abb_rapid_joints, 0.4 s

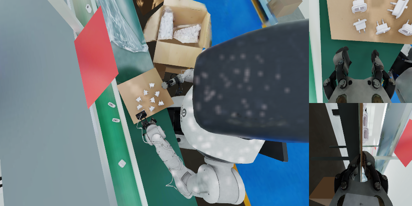R joints -114 -83 111 -64 -153 52 -67, 206 -259 5, 85 53 0, 0 -1 100, 3. L joints 76 -65 -44 -115 68 -3 -73, 299 42 75, 26 -34 -91, -80 -60 0, 63. Camera 246 52 1007, 2 -16 -99, -100 -9 0
T_ROB_R: MoveAbsJ [-114.2,-82.7,111.4,-64.3,-153.1,51.9,-67.3], vmax, fine, tool0;
T_ROB_R: g_MoveTo 3.5;
T_ROB_L: MoveAbsJ [76.0,-65.2,-44.2,-114.7,67.7,-3.1,-73.0], vmax, fine, tool0;
T_ROB_L: g_MoveTo 62.7;

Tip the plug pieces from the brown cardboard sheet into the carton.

T_ROB_R: MoveAbsJ [-115.8,-83.7,112.3,-67.8,-154.0,50.0,-66.5], vmax, fine, tool0;
T_ROB_R: g_MoveTo 0.2;
T_ROB_L: MoveAbsJ [76.8,-57.9,-46.0,-124.6,62.7,-0.4,-76.5], vmax, fine, tool0;
T_ROB_L: g_MoveTo 63.9;
